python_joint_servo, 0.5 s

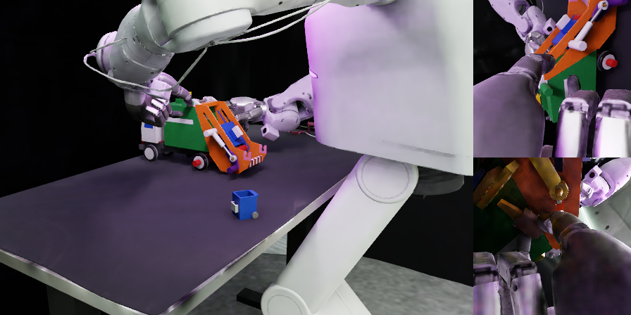R joints 54 -40 8 70 -60 -14 35, 473 -54 123, -5 98 -21, -100 -5 -1, 16, tips -37 -83 196, -34 -107 196, -18 -75 99, 1 -78 91, 19 -87 80. L joints 74 -63 8 90 -38 34 -18, 433 158 183, -39 -81 -44, 74 1 -68, 25, tips -43 79 196, -41 111 196, -17 75 101, 3 76 93, 21 82 84. Camera -227 922 338, 54 -80 -26, -83 -56 0
right.servo_j([0.951, -0.691, 0.134, 1.225, -1.048, -0.253, 0.604])
right.gripper.move(0.016)
right.move_thumb(-0.037, -0.083, 0.196)
right.move_index(-0.034, -0.107, 0.196)
right.move_middle(-0.018, -0.075, 0.099)
right.move_ring(0.001, -0.078, 0.091)
right.move_little(0.019, -0.087, 0.080)
left.servo_j([1.295, -1.100, 0.148, 1.566, -0.657, 0.595, -0.315])
left.gripper.move(0.025)
left.move_thumb(-0.043, 0.079, 0.196)
left.move_index(-0.041, 0.111, 0.196)
left.move_middle(-0.017, 0.075, 0.101)
left.move_ring(0.003, 0.076, 0.093)
left.move_little(0.021, 0.082, 0.084)

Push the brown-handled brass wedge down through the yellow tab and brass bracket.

right.servo_j([0.957, -0.675, 0.132, 1.195, -1.031, -0.191, 0.606])
right.gripper.move(0.000)
right.move_index(-0.034, -0.106, 0.195)
left.gripper.move(0.028)
